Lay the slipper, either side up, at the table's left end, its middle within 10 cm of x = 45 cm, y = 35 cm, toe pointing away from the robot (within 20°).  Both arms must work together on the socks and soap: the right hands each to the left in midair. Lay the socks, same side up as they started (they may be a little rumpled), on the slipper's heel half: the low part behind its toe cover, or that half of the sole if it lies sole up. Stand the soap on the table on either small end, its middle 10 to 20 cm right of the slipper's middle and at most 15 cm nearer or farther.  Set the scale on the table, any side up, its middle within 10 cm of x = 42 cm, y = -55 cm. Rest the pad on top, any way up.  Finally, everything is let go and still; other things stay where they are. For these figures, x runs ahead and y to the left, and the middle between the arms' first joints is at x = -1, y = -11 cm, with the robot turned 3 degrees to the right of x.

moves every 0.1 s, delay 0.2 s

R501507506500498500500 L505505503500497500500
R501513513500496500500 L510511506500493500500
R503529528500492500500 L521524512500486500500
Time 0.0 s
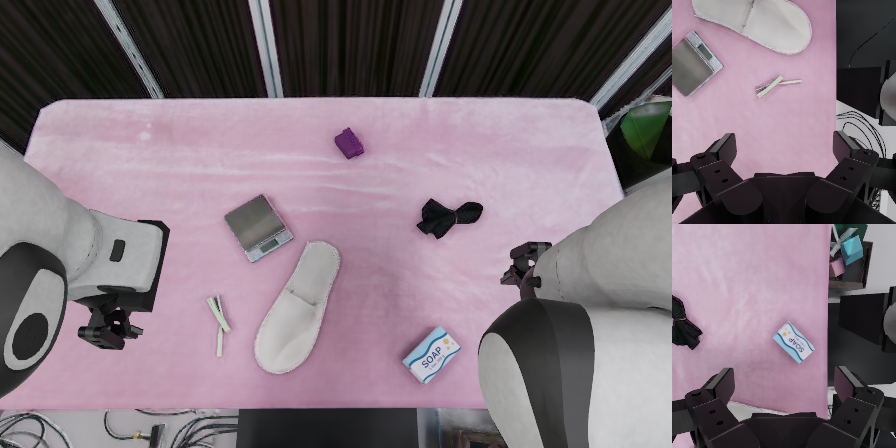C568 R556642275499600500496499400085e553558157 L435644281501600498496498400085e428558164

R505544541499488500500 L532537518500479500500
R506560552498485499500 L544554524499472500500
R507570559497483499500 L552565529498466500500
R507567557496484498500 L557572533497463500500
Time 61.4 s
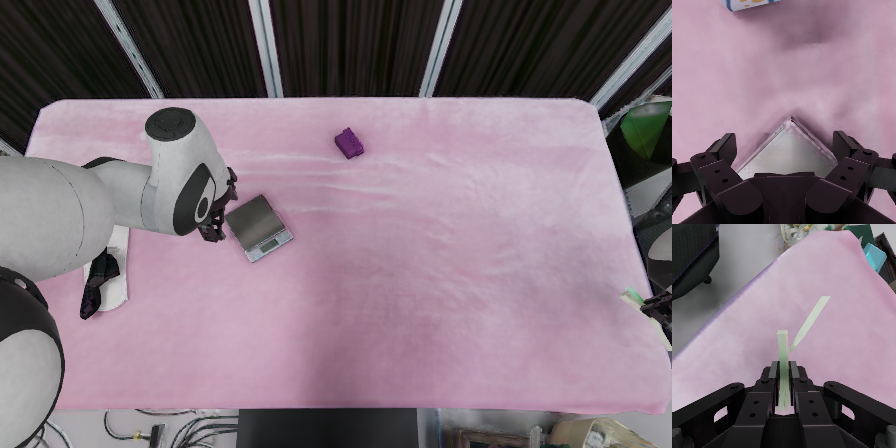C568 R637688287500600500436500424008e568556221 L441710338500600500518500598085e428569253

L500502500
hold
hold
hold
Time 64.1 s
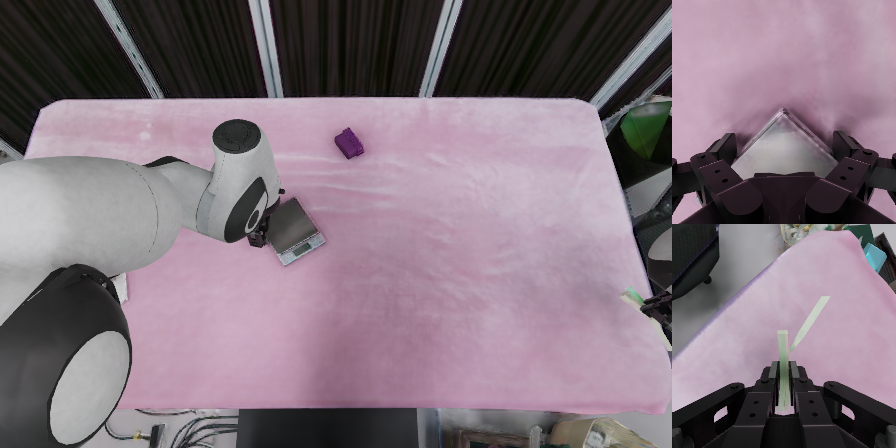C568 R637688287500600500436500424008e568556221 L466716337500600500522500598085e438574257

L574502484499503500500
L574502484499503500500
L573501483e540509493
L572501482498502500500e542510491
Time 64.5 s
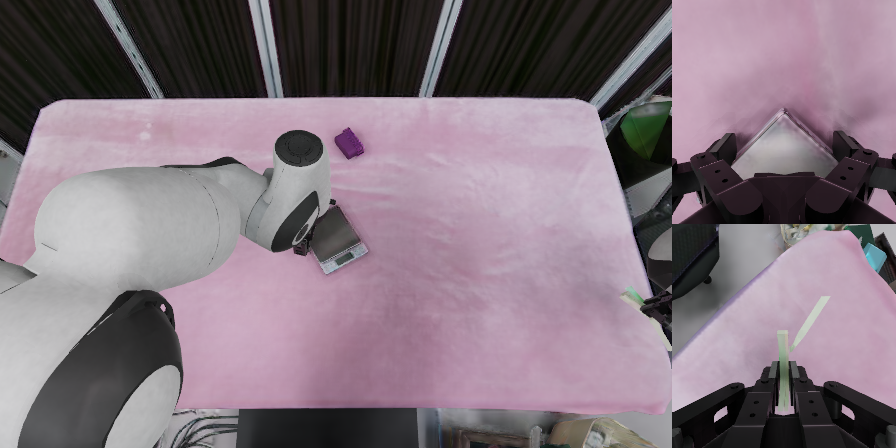C568 R637688287500600500436500424008e568556221 L492716332500600501527499596085e450575256

L572500481
L574500480498501500500
L574500480
L573501480e543517486
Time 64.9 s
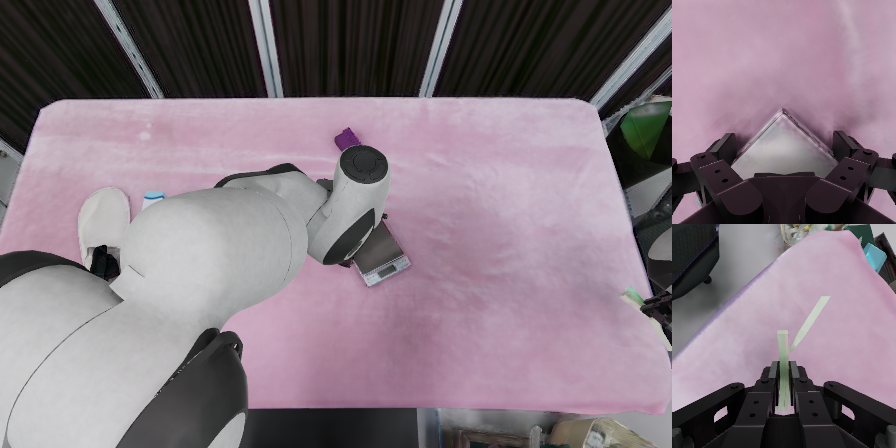C568 R637688287500600500436500424008e568556221 L511716327499600501530499596085e460578253

L573501480e546519483
L574502480
L576501480
L577501480498497499500
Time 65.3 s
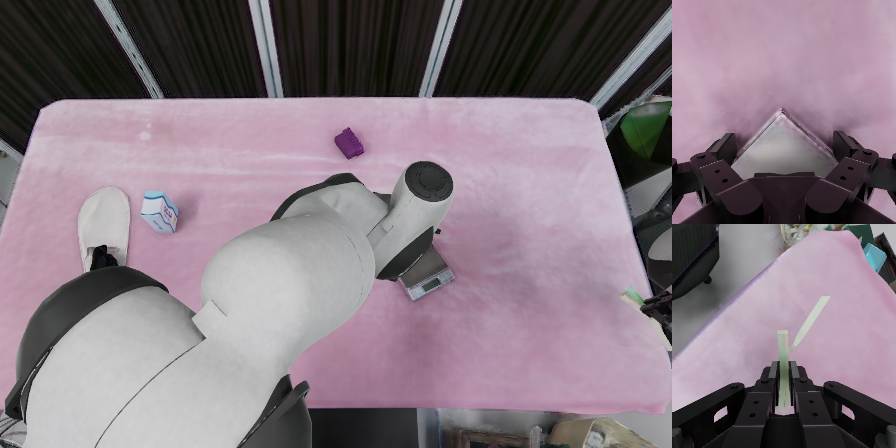C568 R637688287500600500436500424008e568556221 L533715320499600501530499595085e472582249

L573500483497495498500e541530483
L571499485497495498500e544534477
L562499488498495499500
L557499490499497500500
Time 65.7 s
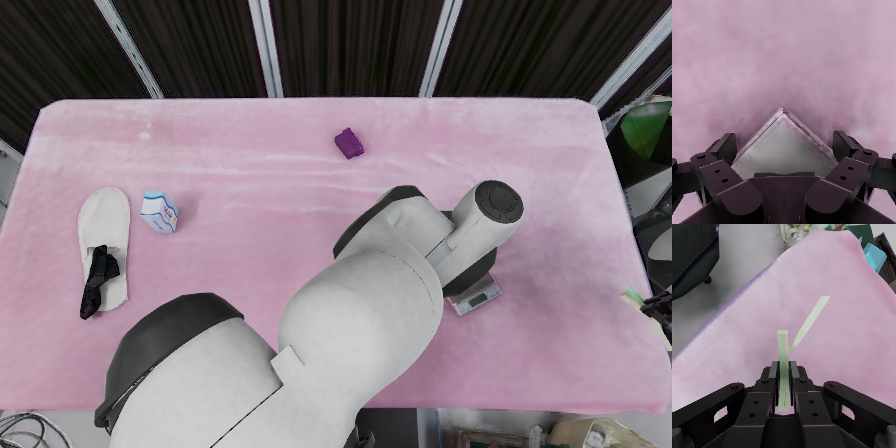C568 R637688287500600500436500424008e568556221 L556715312499600501529499596085e483588244

L544500493498496499500
L532501497498496499500
L520501500498495499500
L513501501497495498500
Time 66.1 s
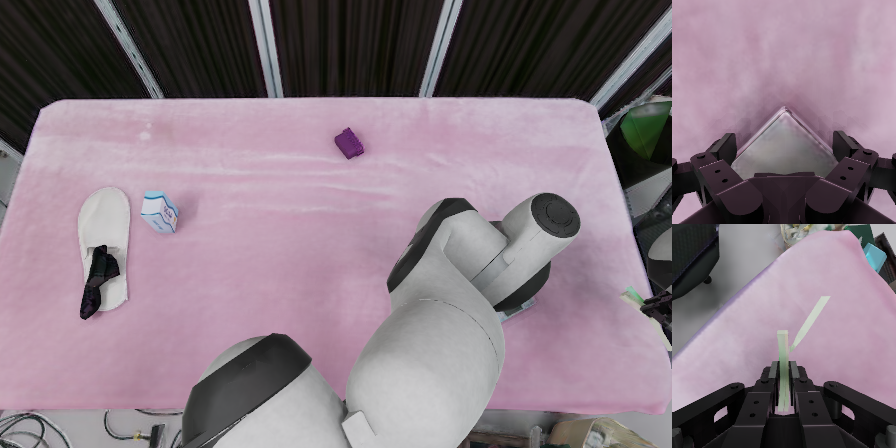C568 R637688287500600500436500424008e568556221 L572714308499600502528499596085e493596237

L507500501497496498500
L505499500497497498500e506507495
L503499499497497498500e504505496
L503498498497498499500
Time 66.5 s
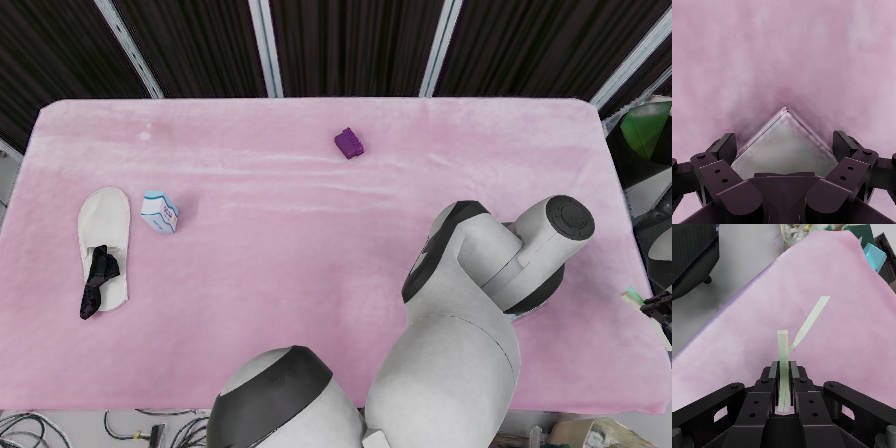C568 R637688287500600500436500424008e568556221 L575715308499600502526498596085e497600235

L503499497497499498500
L503499497496499498500
L501499499497500498500
hold
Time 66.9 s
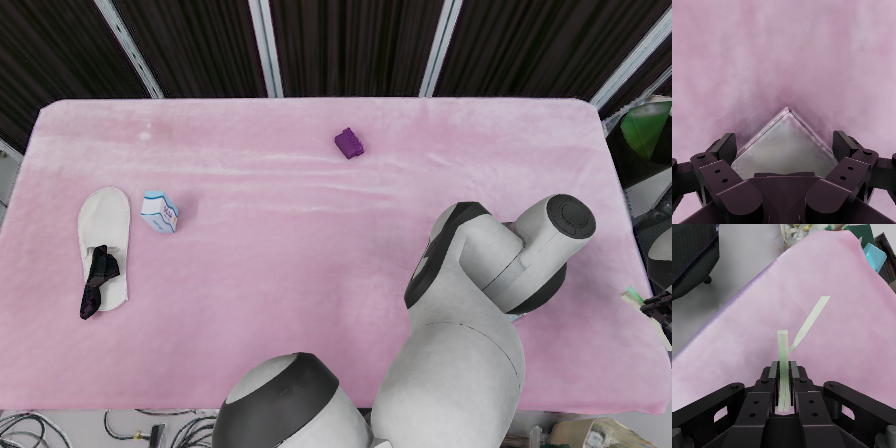C568 R637688287500600500436500424008e568556221 L576715308499600502524499597085e497601234

hold
hold
hold
hold
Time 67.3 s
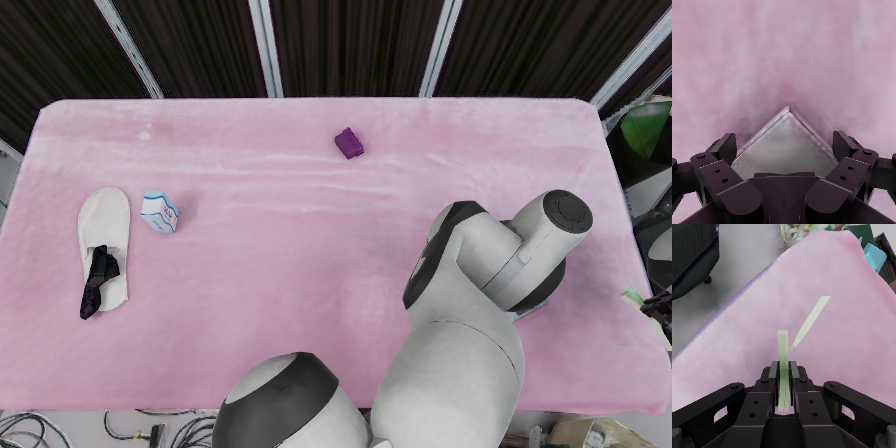C568 R637688287500600500436500424008e568556221 L576715308500600500524500597085e497601234

L496491501
L493481502
L481468500500510500500
L470456496500520500500e484456483
R491502503 L459456489499533500500e477445481
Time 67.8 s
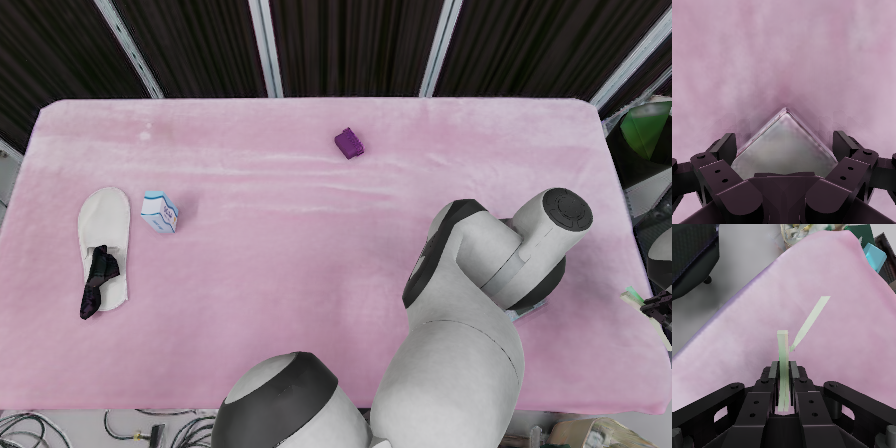C568 R637688287500600500436500424008e568556221 L576713309500600500525500597085e497600234

R483504506 L450461481499541501500
R463508513 L446468473498546501500
R447512518 L445474470499549501500
R430516524 L445477471501551500500
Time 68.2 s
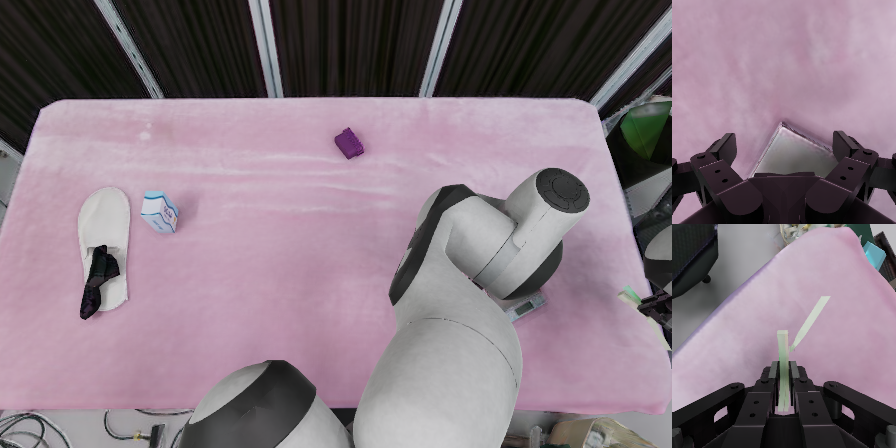C568 R635688288500600499435499424008e567556221 L568703311500600500556500583085e493591231

R419517527 L447478470501552500500
R416516526 L448478470500552499500
R418515525 L448477471500552499500
R430514521 L448476473501552499500
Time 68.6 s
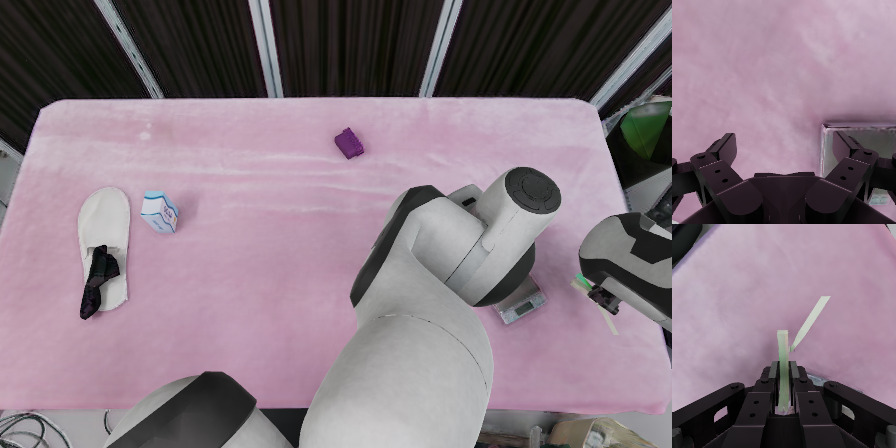C568 R615693296499600498435498424008e563556223 L555697306499600499590501543085e485579229

R441515519 L448475474501553499500
R461521513 L449476473501553498500
R476527509 L450476472501553498500
R491529505 L450476472502553498500
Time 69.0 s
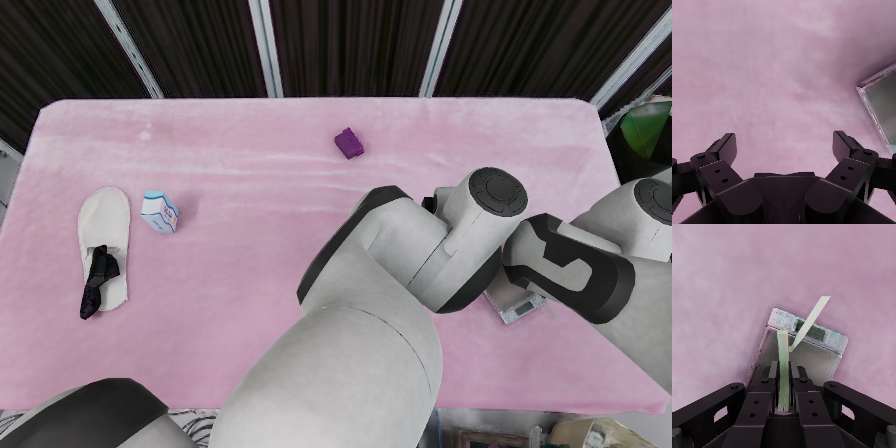C568 R590698303499600499436499423008e558557226 L541691302499600498599501484085e473568227

R499528502 L450477473503553498500
R502522502 L451477472503553498500
R503515503 L451477472503554498500
R503508504 L451477473503554499500
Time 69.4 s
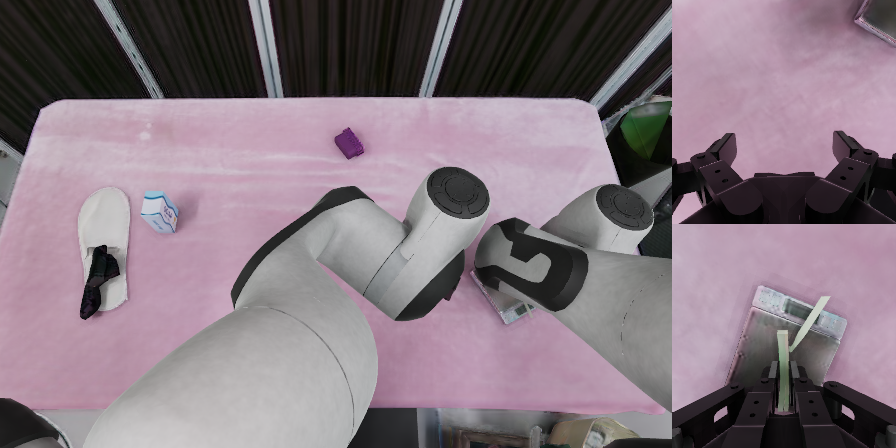C568 R587705304500600499435499424008e555559230 L530686299499600497580499440085e463561225

R503504505 L451478473503553499500
R503504505502499501540 L455480474503548499500
R503504505502499501540 L458481475503544499500
R503504504501499500540 L466485477503534499500
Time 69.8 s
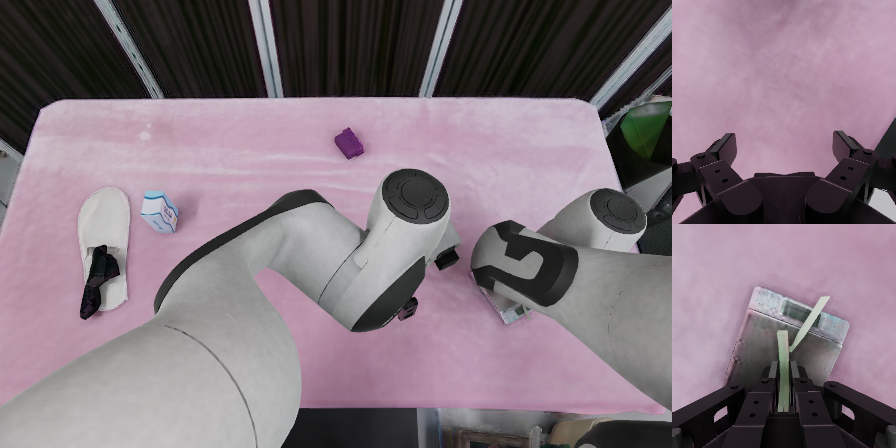C568 R587706303500600499435499424008e555560232 L517681295500600497538498407085e452556220

R502503503500499500529 L473489480503526500500
R501491503500499500516 L480493484502516500500
R500479503 L486496487502510501500
R505456496500500500534 L488498489502506501500
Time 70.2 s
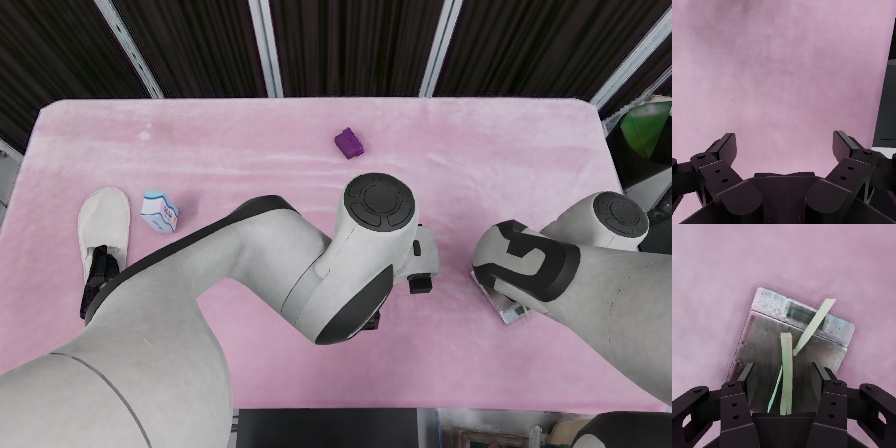C568 R588707304500600500435500424049e555560233 L510677291501600498506498400085e444553216

R509436487499500500534 L490499490502504501500
R512425477499501501532 L490499490502503501500
R511422470500502503518 L490499490502503501500
R507437469501502504505 L491498491
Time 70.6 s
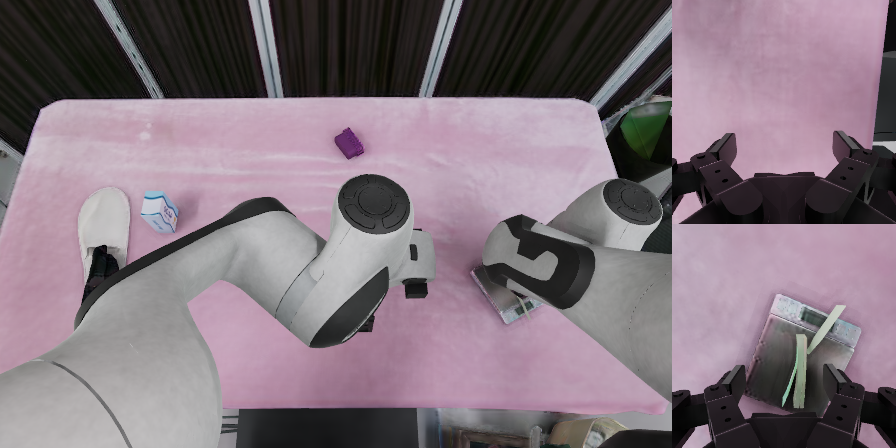C568 R592700306503600499437501423073e557558228 L509676291501600498501498400085e442552215

R502454469500502503500 L494497493
R496475473 L498497496
R493489477
R493497481 L502500501
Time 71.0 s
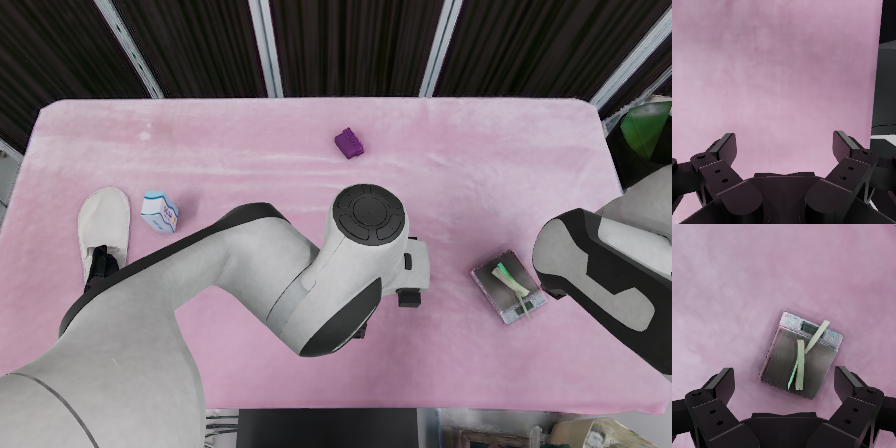C568 R597681302501600502436502423085e562552211 L506676288500600499498499400085e440551213

R494499483 L502502503
R495498484 L501503503
R495498485 L501503502
R495497487 L501503502
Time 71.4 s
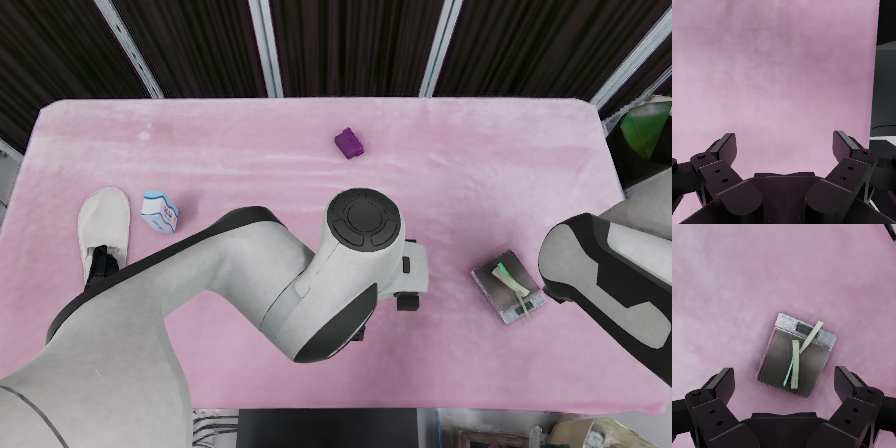C568 R597681301500600501436501423085e563552208 L507675288501600500498500400085e439551212

R495495490 L501503502
R496495494 L502503502
R497496497 L502503502
R499498500 L502503502
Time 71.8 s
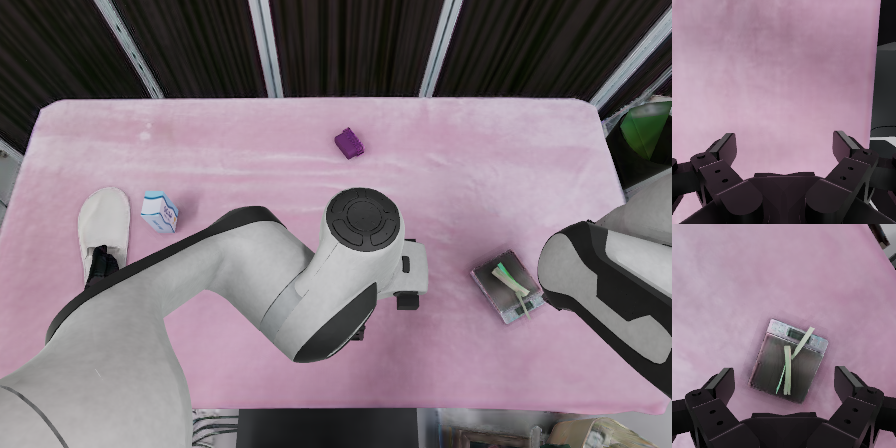C568 R596681297501600499435500424085e563551206 L506675288501600500498500400085e439551212

L501503502
R501502502 L501502502
R501503502 L501500502
R502503502 L502499502
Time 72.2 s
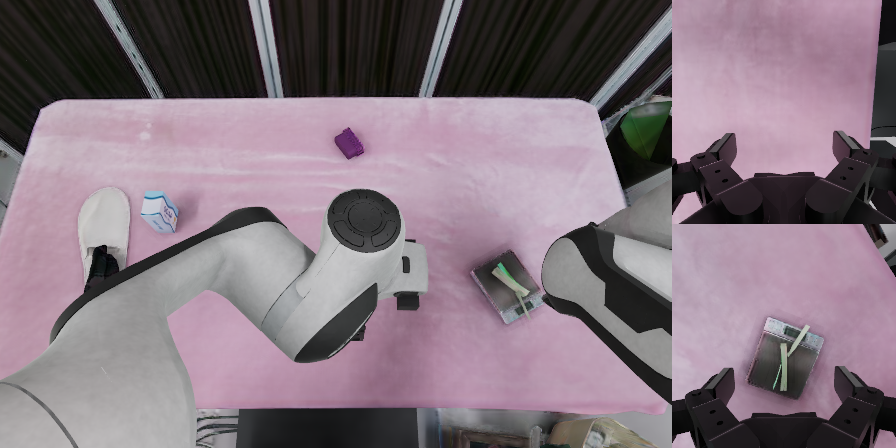C568 R595679297500600500435500424085e564551203 L506676288501600500499500400085e439551213

R502503502 L502498502
R502503501 L502498502
R502503501
R502503501
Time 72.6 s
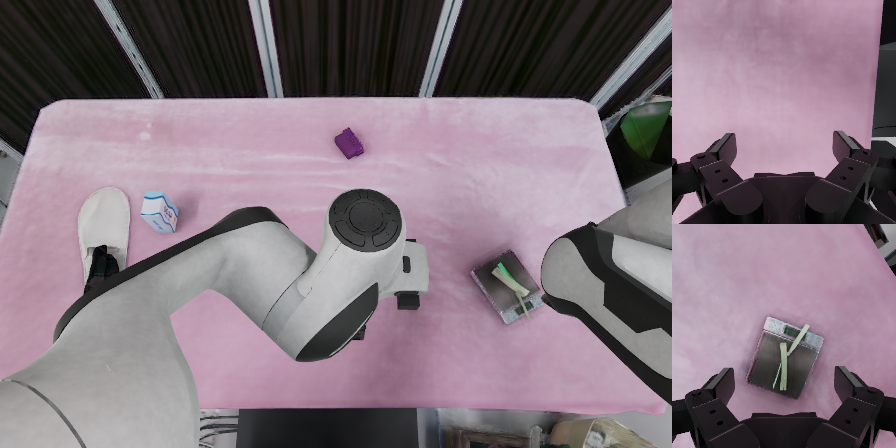C568 R595679297500600500435500424085e564551203 L507676289501600500499500400085e440551213

R502503501
R502502502
R502501502
R502500503
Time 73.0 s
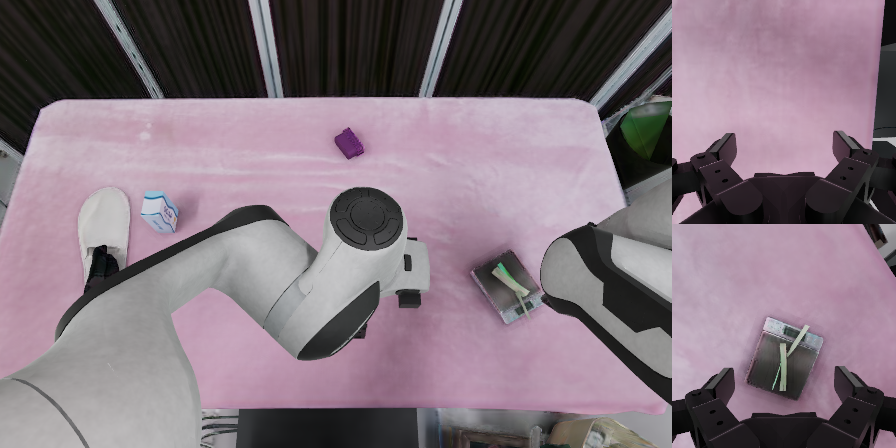C568 R595680297500600500435500424085e564551204 L507676289501600500499500400085e440551213

R502499503
R502499504
R502499503
R501499502
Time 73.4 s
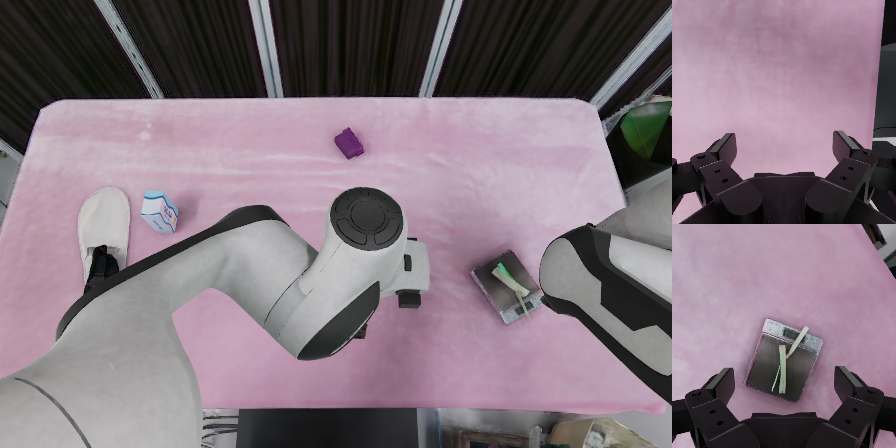C568 R595680296500600499435499424085e564551204 L507676289501600500499500400085e440551213

hold
hold
hold
hold
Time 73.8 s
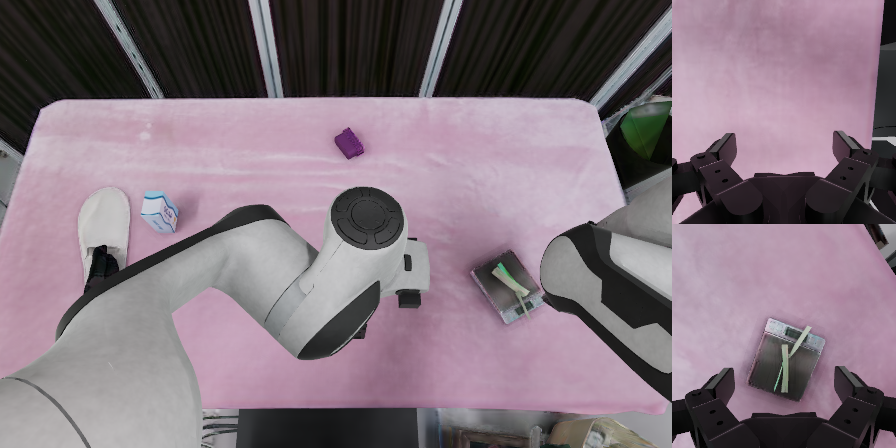C568 R596680297500600500435500424085e564551205 L507676289500600500499500400085e440551213

hold
hold
hold
hold
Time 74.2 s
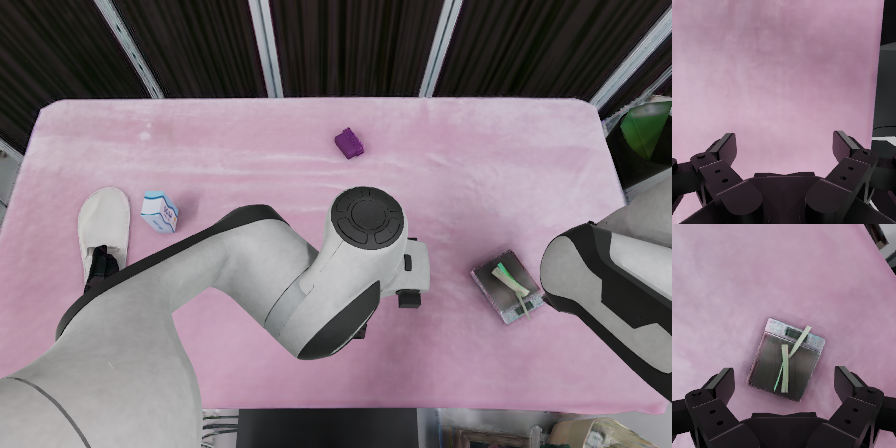C568 R596680297500600500435500424085e564551205 L507676289500600500499500400085e440551213

hold
hold
hold
hold
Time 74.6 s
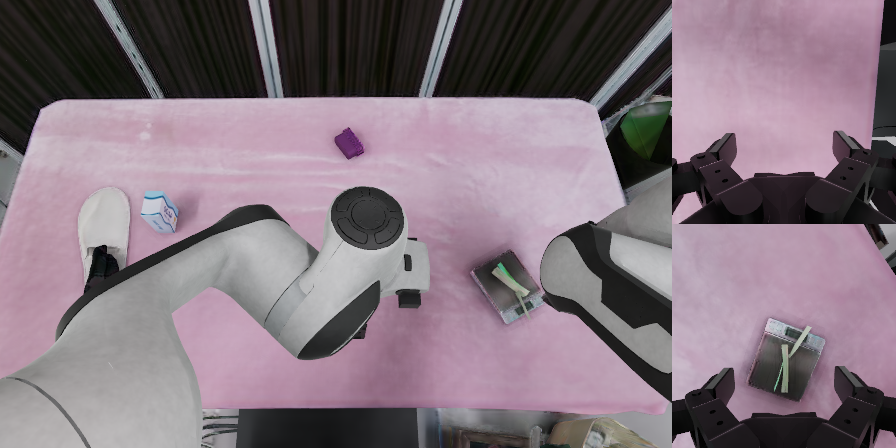C568 R596680297500600500435500424085e564551205 L507676289500600500499500400085e440551213

hold
hold
hold
hold
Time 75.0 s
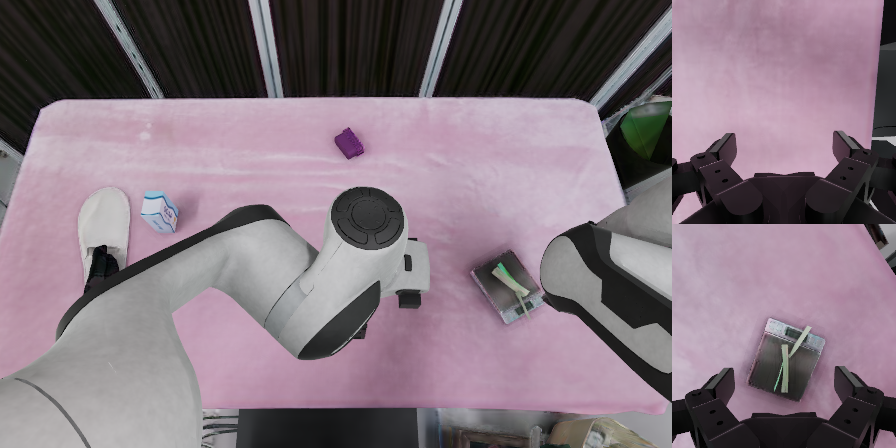C568 R596680297500600500435500424085e564551205 L507676289500600500499500400085e440551213

done
